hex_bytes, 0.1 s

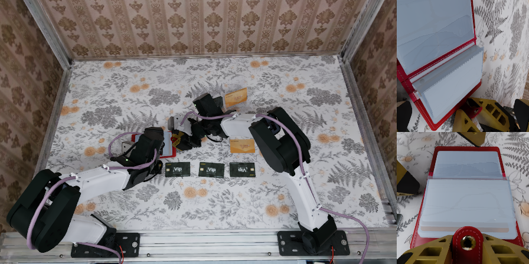R -110 925 504, -83 55 -8, -9 1 100, 21. L -169 894 464, 8 70 71, 10 -72 69, 93. Camera 947, -3 86 50, 100 3 0

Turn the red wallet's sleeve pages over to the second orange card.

800800800800800800F467FD7FC7FE7F97FD800007
